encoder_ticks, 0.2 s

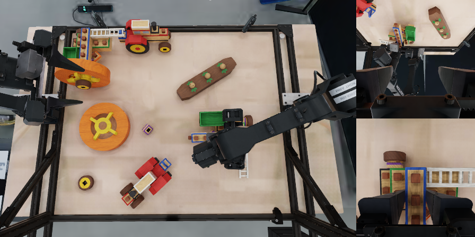R joints 24 108 77 -78 3 24, -92 -216 85, 19 -29 -94, -98 -3 -19, 32. L joints -3 57 82 -65 -4 -3, -7 201 362, 2 -77 -64, 100 2 1, 71. Camera -172 -22 805, 20 0 -98, -1 -100 0
2318,3276,2919,1159,2087,2323,32,2008,2700,2986,1306,2004,2018,71

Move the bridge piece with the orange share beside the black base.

2337,3283,2920,1158,2104,2349,0,2008,2700,2986,1306,2004,2018,72
